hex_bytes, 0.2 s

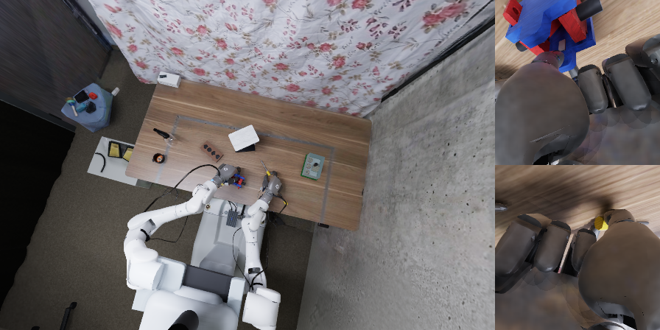R 133 1295 203, -18 80 57, -92 6 -38, 13, tips -24 -159 231, -23 -179 231, 0 -139 141, 17 -145 132, 34 -150 121. L -55 1231 184, 29 95 -8, 17 3 98, 9, tips -36 158 230, -37 177 230, -8 139 139, 10 147 132, 30 150 125. Camera 1305, 0 98 20, 100 0 0

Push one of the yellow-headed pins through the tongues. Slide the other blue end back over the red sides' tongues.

800800800800800800FFF8008008008008008008008008008008008008008008008147BA7FD800800800FFF800800800800800800800800800800800800800800800
